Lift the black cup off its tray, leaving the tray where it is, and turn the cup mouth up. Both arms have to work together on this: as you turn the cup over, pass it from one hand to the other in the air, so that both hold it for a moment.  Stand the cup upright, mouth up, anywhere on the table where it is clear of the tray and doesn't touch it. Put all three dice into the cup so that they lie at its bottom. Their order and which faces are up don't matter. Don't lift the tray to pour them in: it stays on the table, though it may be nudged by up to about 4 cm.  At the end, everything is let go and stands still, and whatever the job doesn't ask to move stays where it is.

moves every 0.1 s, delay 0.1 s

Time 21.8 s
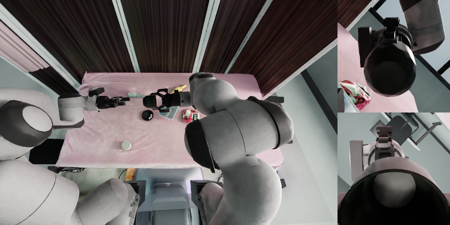C564 R473668345400507495508570429068e536573272 L441663344600500507505430428085e402573266

R506510486501500481490 L456491500
R505510485501501480490 L454491500
R506511485501501480490 L453491500
R508511485500501481490 L455492500
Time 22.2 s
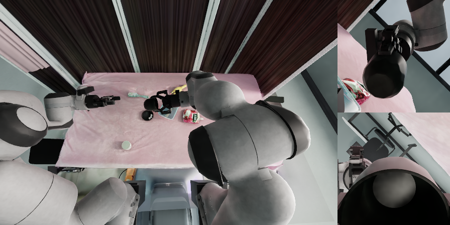C564 R474672342403524495521568430068e537568266 L428660343600500507505430428085e399575265

R509511485500501480490 L453492500
R510512486500501480490 L452491500
R509511487501501481490 L454492500
R509512485501501478490 L453492501
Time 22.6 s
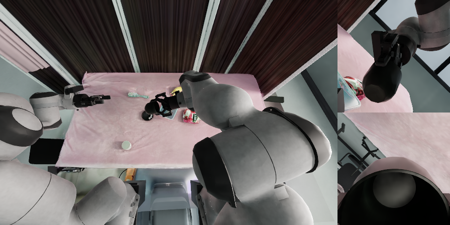C564 R475676339409542495533564431068e538563259 L415656342600500507504430428085e395577264

R510514484501501475490 L453492501
R510515482501501473490 L466495501
R510514481501501473490 L478499501
R510515481501501473490 L490502501
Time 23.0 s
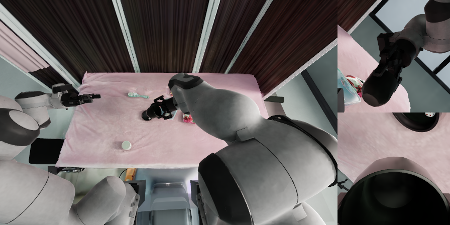C564 R476681334423563496548554431068e539560253 L404653342600499507505430429085e391579263

R510516481502501473490 L497503501
R510516482502501473490 L498503501
R509516482502501472490 L498502501
R509516483502501472490 L498501501
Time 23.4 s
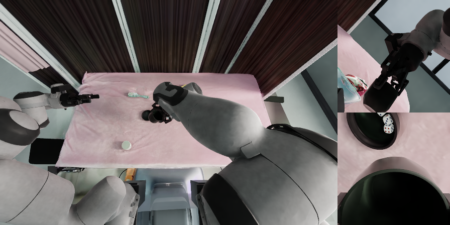C564 R479686329444582496562539432068e539558248 L402653342600499506504430429085e390581263

R508516484503501473490
R508516484503501474490
R509516485503501474490
R510516486503501474490
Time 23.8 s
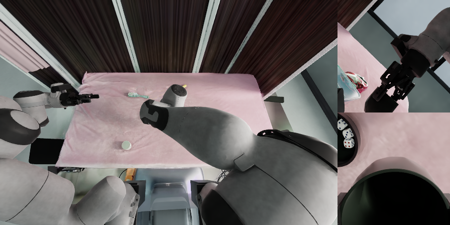C564 R480691323470595497571521433068e537557244 L402654342600500505503430429085e389581264

R511517488504501473490
R509524493504501479490
R507529498503501485490
R507532502502501490490
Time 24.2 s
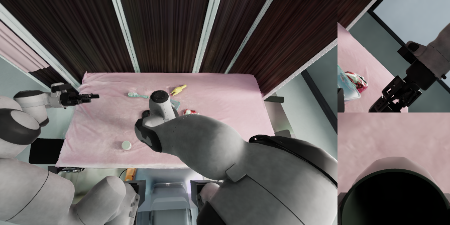C564 R482695317492600499574505433068e534558242 L402654342600500505503430429085e389582264

R509529508502501492490
R506525511503501494490
R501520512503501496490
R497517512503501498490
